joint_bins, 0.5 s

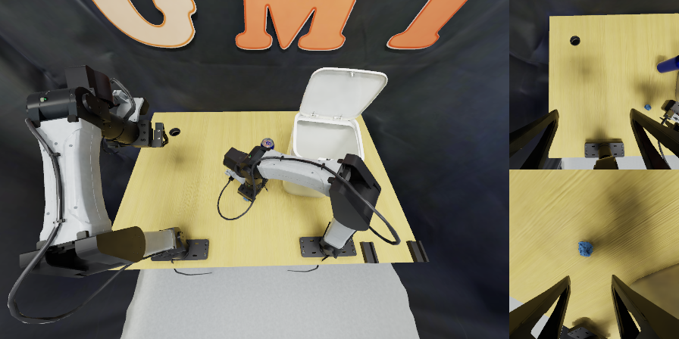R joints 55 102 75 -59 2 0, 197 4 89, 7 3 -100, 82 -57 4, 57. L joints 14 77 97 -83 7 12, 277 315 313, 46 -1 -89, -1 -100 0, 98. Camera -74 6 738, 50 -2 -87, -2 -100 1

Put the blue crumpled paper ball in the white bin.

129 139 132 131 127 129 151 128 128 128 128 128 128 255
